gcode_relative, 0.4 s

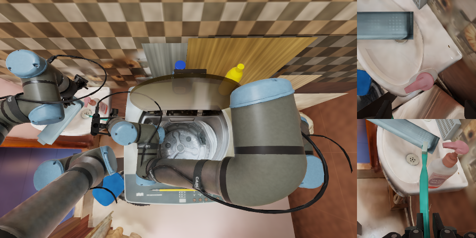R 242 346 61, 35 55 -75, 94 -17 31, 15. L 344 467 132, 14 22 -97, 85 -53 0, 87. Camera 72 9 761, 24 -1 -97, -2 -100 1

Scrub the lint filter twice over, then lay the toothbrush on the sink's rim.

T1 G91 G1 X-14.6 Y-29.0 Z44.9 A-3.9 B-10.8 C12.2 S0.0
T2 G91 G1 X0.0 Y0.0 Z0.0 A0.0 B0.0 C0.0 S87.4
